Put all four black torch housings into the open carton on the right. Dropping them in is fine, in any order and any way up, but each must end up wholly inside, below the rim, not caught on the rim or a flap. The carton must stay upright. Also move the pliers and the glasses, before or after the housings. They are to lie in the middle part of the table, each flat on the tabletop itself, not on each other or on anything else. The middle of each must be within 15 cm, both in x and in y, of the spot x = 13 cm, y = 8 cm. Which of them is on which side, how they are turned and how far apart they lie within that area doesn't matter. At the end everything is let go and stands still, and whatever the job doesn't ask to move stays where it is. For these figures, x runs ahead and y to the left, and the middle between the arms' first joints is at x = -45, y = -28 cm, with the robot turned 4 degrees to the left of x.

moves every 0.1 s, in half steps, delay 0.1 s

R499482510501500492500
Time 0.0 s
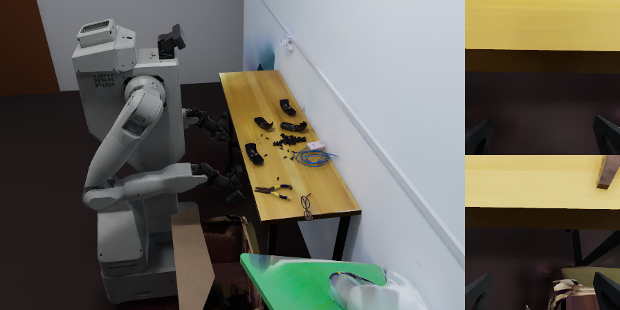C534 R508786591577562513516500401089e358768572 L490787712577563512515500401089e342767685

R501462524502500484500
R496436544505498478500
R494416556508496475500
R493402562508480475500
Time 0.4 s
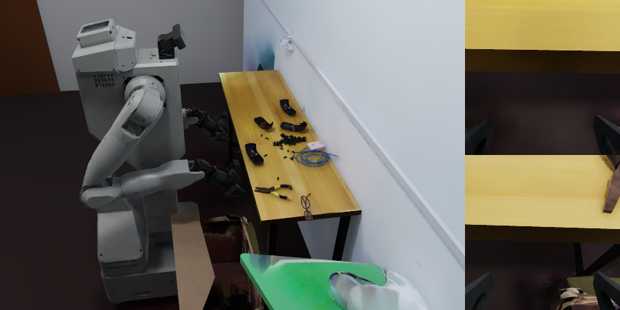C534 R507778596583554514517500402089e356766571 L490787712577563512515500401089e342767685

R493400562507464479500
R498408560504452482500e551508384
R503414563502450484500e576514379
R506424572504446488500e601520387
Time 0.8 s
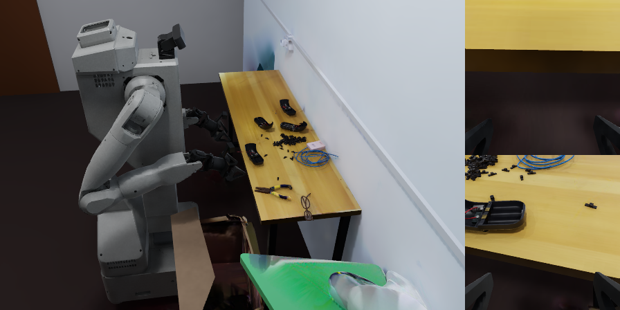C534 R505761608583543536540501408089e360766560 L490787712577563512515500401089e342767685

R510428574503444490500e622524396
R515438569501446492500e632522408
R519448563499452494500e638518421
R520464555499458496500
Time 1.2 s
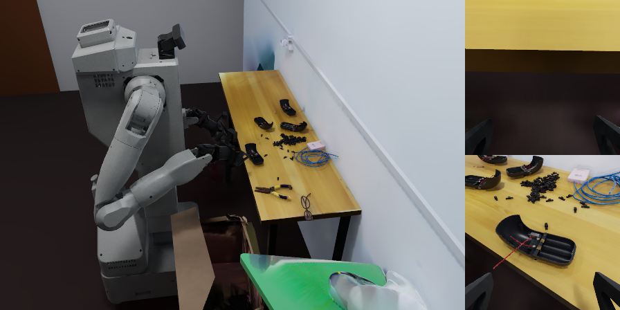C534 R506749622567538564569501428089e379769542 L490787712577563512515500401089e342767685

R518470555498460498500
R519474549498464498500
R520476547498468498500e621492456
R520480545496470499500e617484458
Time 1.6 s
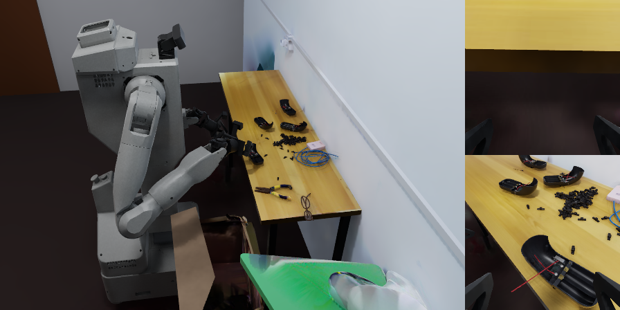C534 R509745632547538580586501449089e402770533 L490787712577563512515500401089e342767685

R519484539494470499500
R521482539496472499500
R520484541496474499500
R521486539494476499500e604472480
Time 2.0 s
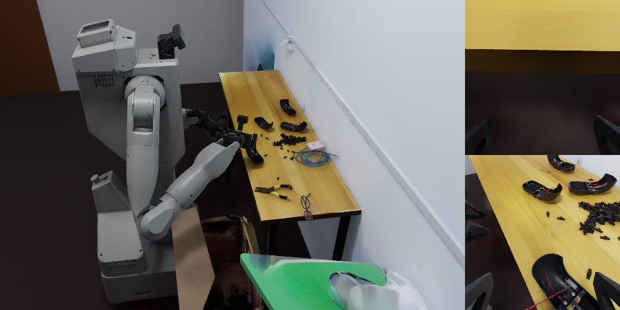C534 R511743640532541586594501465089e420768528 L490787712577563512515500401089e342767685

R521486537494476499500e604466480
R521488535492476497500
R523486538494476497500
R522486542494476499500e599466502
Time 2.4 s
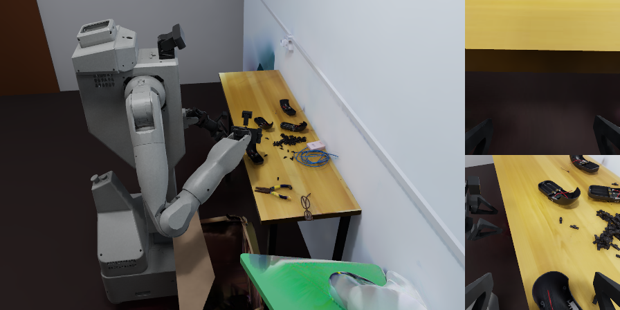C534 R513742648515545588598502483089e440763526 L490787712577563512515500401089e342767685

R525488540492480497500e598462504
R525488540490478497500e598458508
R527488540490478497500e597460516
R526486544490478497500e596460524
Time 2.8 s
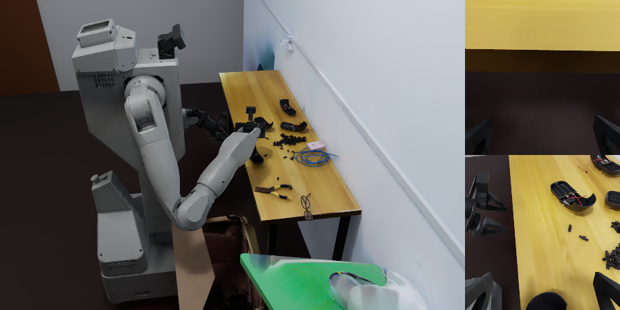C534 R516742655502550586600502496089e456757528 L490787712577563512515500401089e342767685

R526488546488478496500e595458530
R527486550486480496500e596456536
R529486553487480494500e595454542
R526486558487478494495e594452548
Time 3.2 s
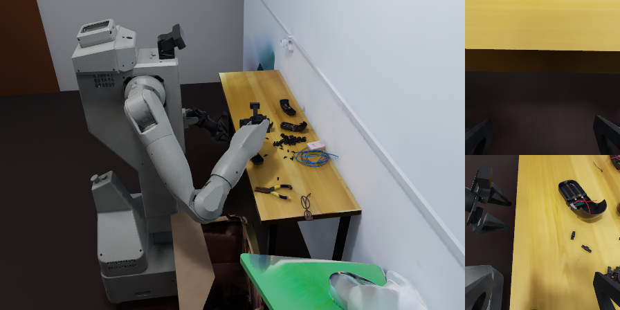C534 R519742662492557582600501509089e471751532 L490787712577563512515500401089e342767685

R528486558485478494495e593448554
R530488561483480494500e593444559
R531486565481480493500e592440565
R531490569481482491500e591438571
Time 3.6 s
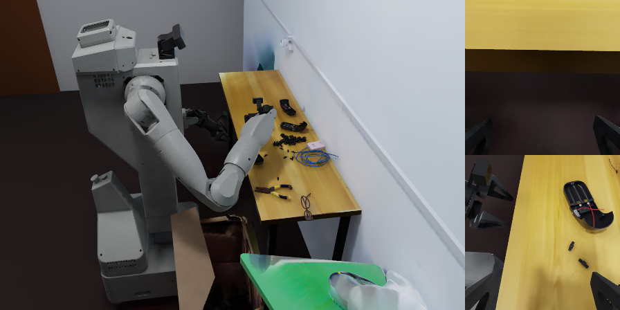C534 R523742671483565574598501521084e485743540 L490787712577563512515500401089e342767685

R532492573479482491500e586434577
R531496579477482491500e585432587
R533496583475482488500e581428596
R534500592476482486500e578424608
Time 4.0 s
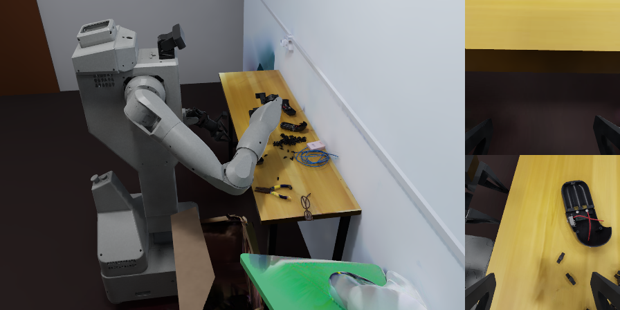C534 R527744680479573565596502529084e497734550 L490787712577563512515500401089e342767685

R531504597474482486500e570424617
R530514601474482486500e559428625
R528518605476484484500e546432630
R518514585482488487500
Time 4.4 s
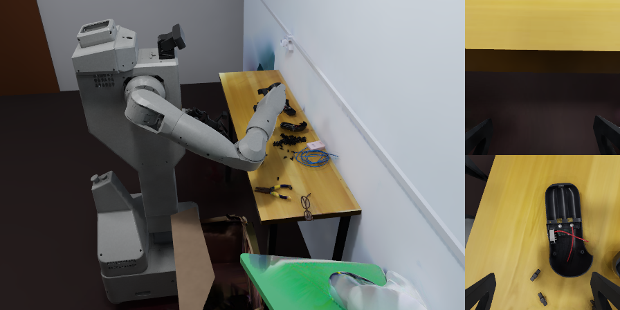C534 R535749697479586546592501539084e509721571 L490787712577563512515500401089e342767685

R509510564487490492500
R501504533494494497500
R505502509
R504500499
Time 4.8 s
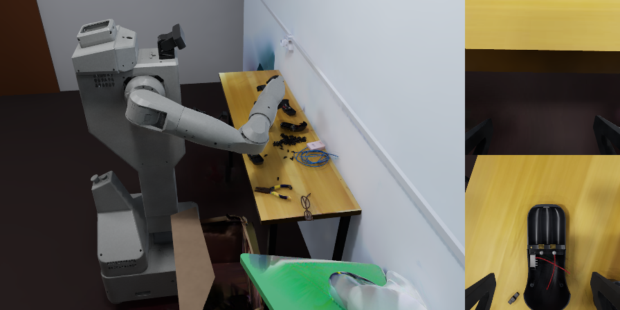C534 R536750708481590538590500544084e513715585 L490787712577563512515500401089e342767685

hold
hold
hold
R497520508500498498495
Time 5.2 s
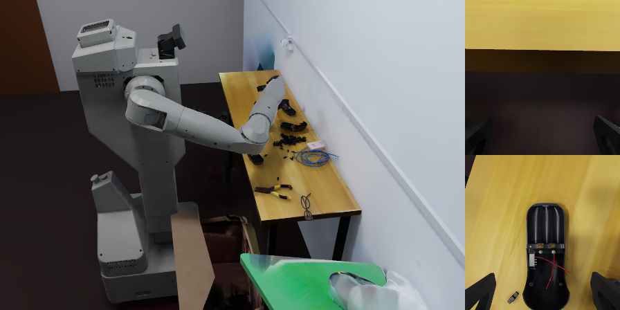C534 R536751708481591538590501544084e513715585 L490787712577563512515500401089e342767685

R494538513500498500495
R491556523500498500495
R484566528
R477562531
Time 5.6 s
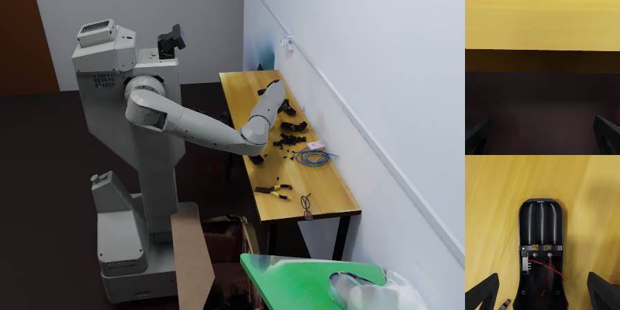C534 R537758709482591538590500544078e512718586 L490787712577563512515500401089e342767685

R477554531
R484538524
R490526517
R492514511
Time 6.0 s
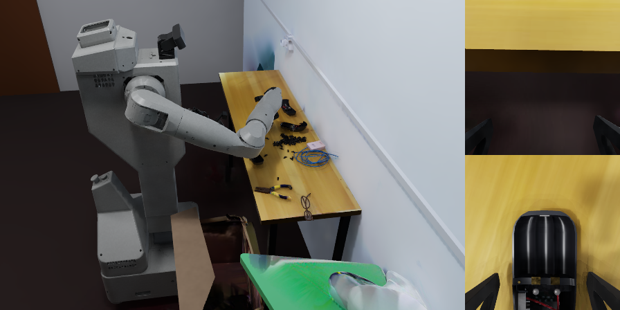C534 R534768713481591537589501545077e509723590 L490787712577563512515500401089e342767685

R497506510
R497502508500498500460
R497500508500498500460
R495500505500498500460
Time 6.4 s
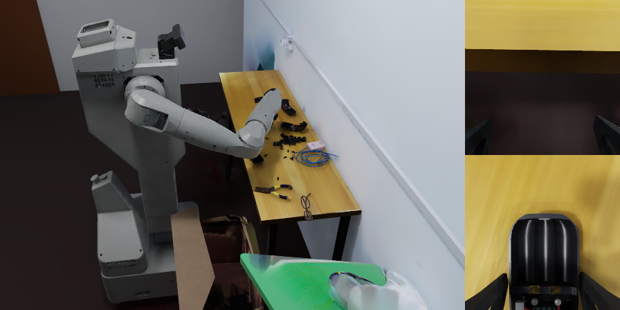C534 R534770714481591537589501545063e509724591 L490787712577563512515500401089e342767685

R495500505500500498460
R495500505500500498460
R497500504500498500460
R494480501
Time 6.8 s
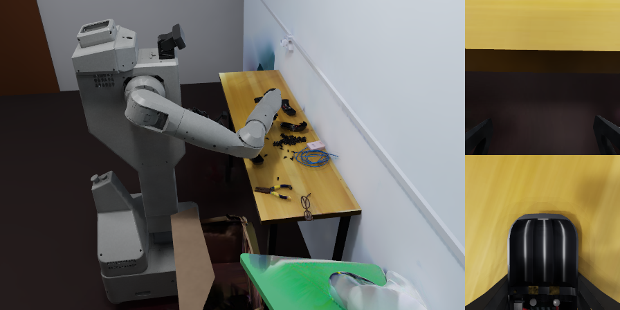C534 R534770714481591537589500545054e509724591 L490787712577563512515500401089e342767685

R492462499
R493438493
R495422491
R502432488
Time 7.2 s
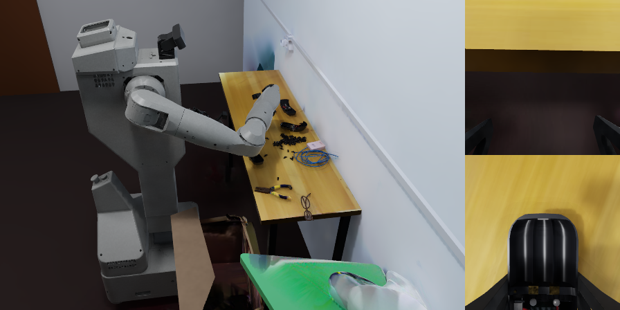C534 R531765715480591537588501547054e510722591 L490787712577563512515500401089e342767685

R504450488
R501476492
R499492494
hold
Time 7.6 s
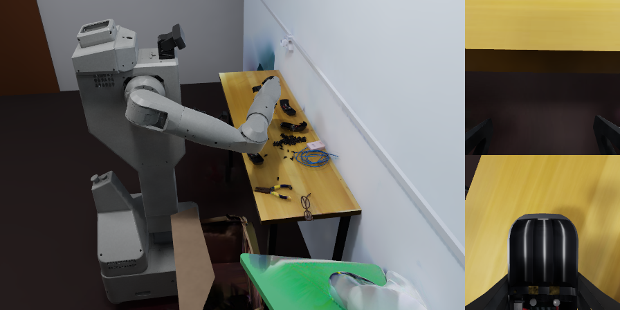C534 R531754713481591537588499547054e512717589 L490787712577563512515500401089e342767685

hold
hold
hold
hold
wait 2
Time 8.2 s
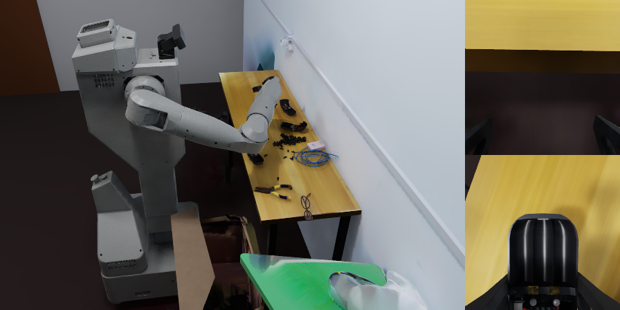C534 R531754713481591537589500546054e512717589 L490787712577563512515500401089e342767685

hold
R495492479
R490482458498498498490
R483474421496494497490
R482472397496492497490
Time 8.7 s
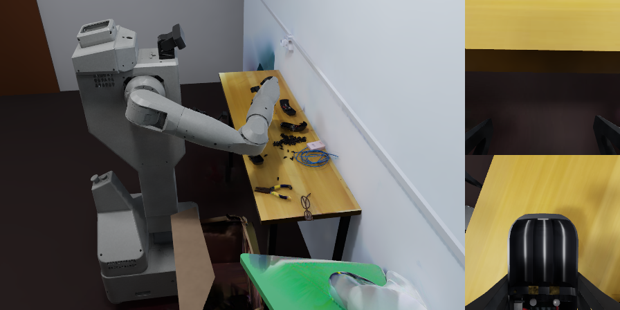C534 R528752708480591536588500548054e512716583 L490787712577563512515500401089e342767685

R478476382495490495490
R477488378495490493490
R471498377493488493490
R469502376493486493490
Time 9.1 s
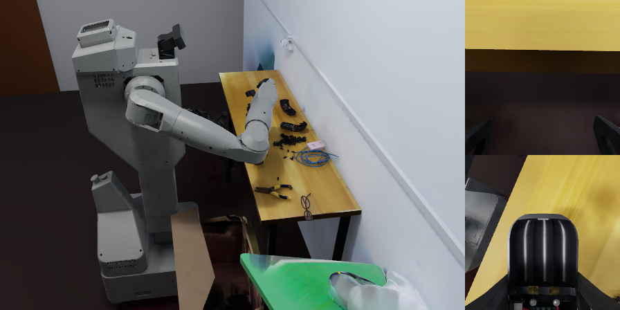C534 R522748686479593531584501554054e512712564 L490787712577563512515500401089e342767685

R469504376493488493490
R471500379493488493490
R470500381493490493490
R470502383493492491490
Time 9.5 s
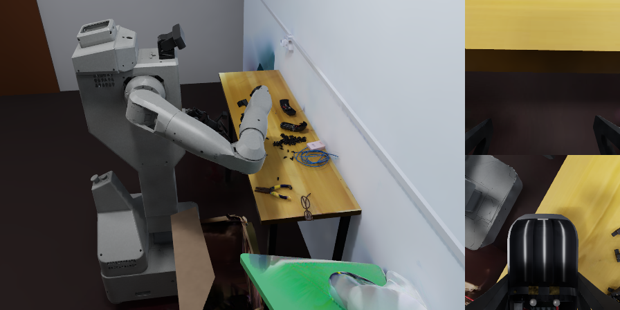C534 R514749662480595525579501562054e507709543 L490787712577563512515500401089e342767685

R470502385493494493490
R470502387493496493490
R473502391493500491490
R473504393493500491490
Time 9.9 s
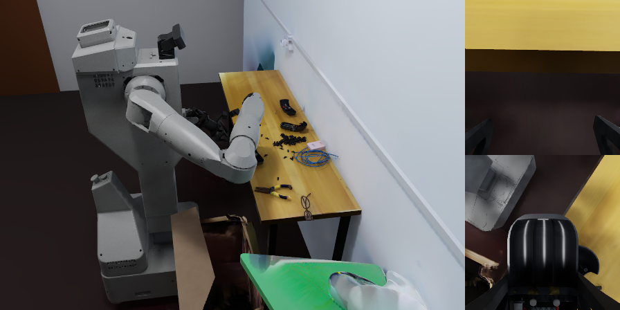C534 R508750643482596520576501565054e499705526 L490787712577563512515500401089e342767685

R474506395493504493490
R476508398493506493490
R478512400493508493490
R477514402493510495490
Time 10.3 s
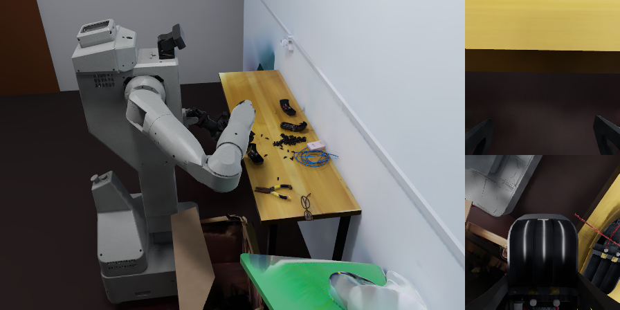C534 R501751621488598515578500563054e484700507 L490787712577563512515500401089e342767685

R479518404493512495490
R481522406495514495490
R481526406495516495490
R481528404493516495490
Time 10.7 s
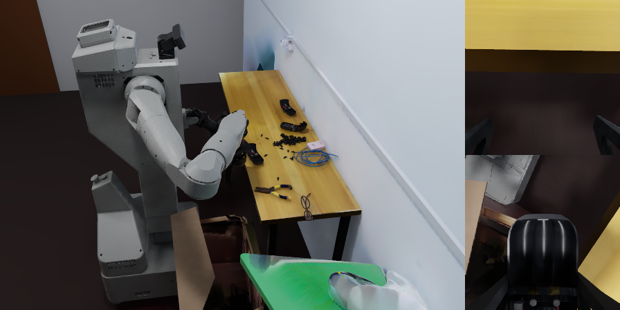C534 R497754602492599511583500556054e467696494 L490787712577563512515500401089e342767685

R481534402493518495490
R484536401493518495490
R483546393492520497490
R483554389492522497490
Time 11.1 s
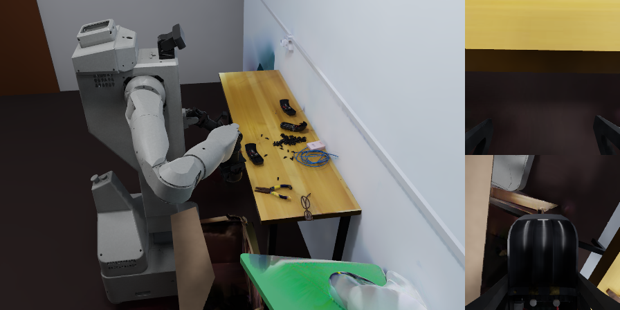C534 R493761584497600507589500546054e448691484 L490787712577563512515500401089e342767685

R486568381490524497490
R489578377490526499490
R496576388492522499490
R496570402494516499490
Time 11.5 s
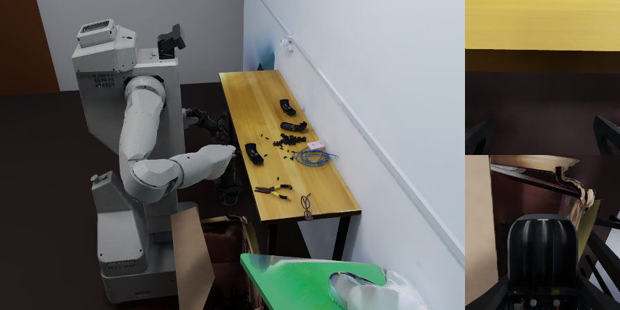C534 R491773565500600503595500532054e431685479 L490787712577563512515500401089e342767685

R498550429496510499490
R499536449496506499490
R501518476498502498526e498486500
R503506492500500498526e504488501
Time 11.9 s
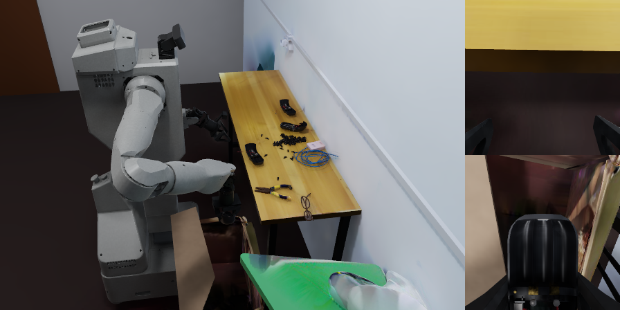C534 R490784549500600499597501523055e424682477 L490787712577563512515500401089e342767685

R498504498500500500523
R488508498499500504505
R492504499
hold
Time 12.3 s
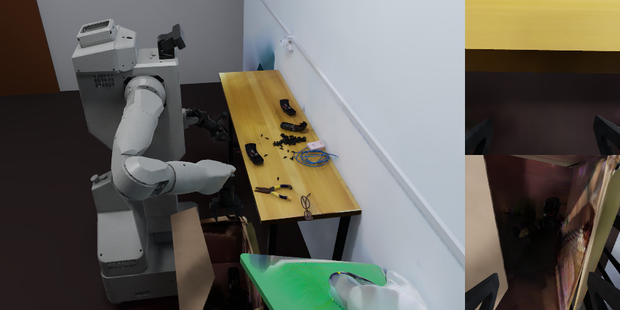C534 R490784548500600499597500523079e424681477 L490787712577563512515500401089e342767685

hold
hold
hold
hold
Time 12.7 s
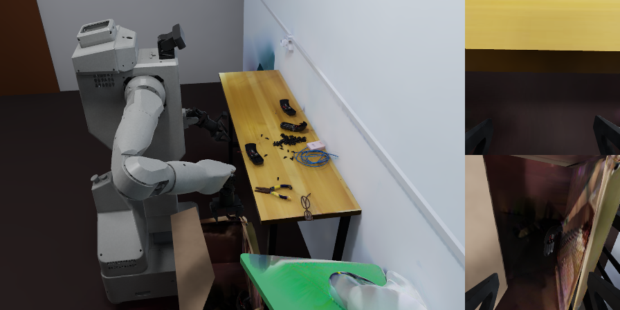C534 R490784548500600499597500523079e424681477 L490787712577563512515500401089e342767685

hold
hold
hold
hold
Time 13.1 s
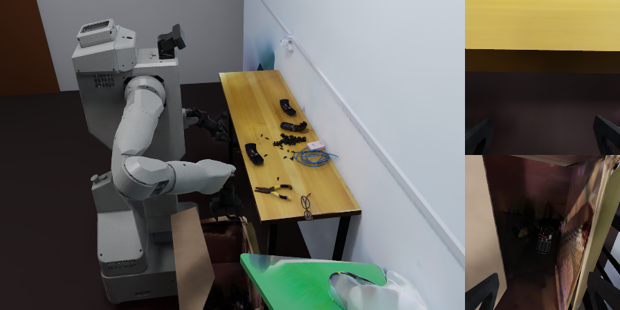C534 R490784548500600499597500523079e424681477 L490787712577563512515500401089e342767685

R502486516
R501474533
R500452559
R501440579
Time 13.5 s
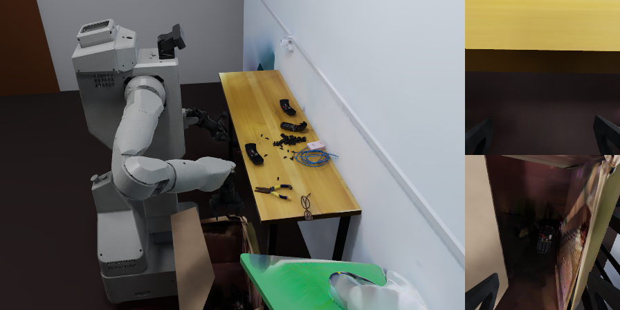C534 R490781551500600498597501523079e426682478 L490787712577563512515500401089e342767685

R506428600508496499500
R511424609512494502500
R520424614514494502500
R530428619516494500500
